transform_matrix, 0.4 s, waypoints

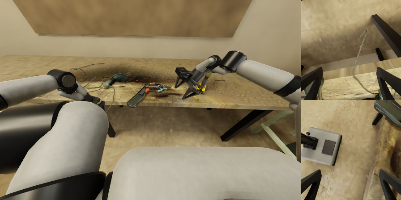R 456 -102 191, -13 53 -84, 97 24 0, 89. L 418 364 91, 21 -6 -98, 32 95 1, 84. Base. Camera 62 61 535, 69 -1 -72, 0 -100 1
right matrix: -0.201 0.970 -0.133 0.456 0.813 0.241 0.529 -0.102 0.546 -0.002 -0.838 0.191; gripper: 0.089
left matrix: -0.923 0.321 0.212 0.418 0.315 0.947 -0.064 0.364 -0.222 0.007 -0.975 0.091; gripper: 0.084
base: 0.000 0.000 0.000

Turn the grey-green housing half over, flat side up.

right matrix: -0.202 0.970 -0.133 0.456 0.814 0.242 0.529 -0.102 0.545 -0.002 -0.838 0.191
left matrix: -0.923 0.321 0.212 0.418 0.314 0.947 -0.065 0.364 -0.222 0.006 -0.975 0.091
base: 0.020 0.004 0.000
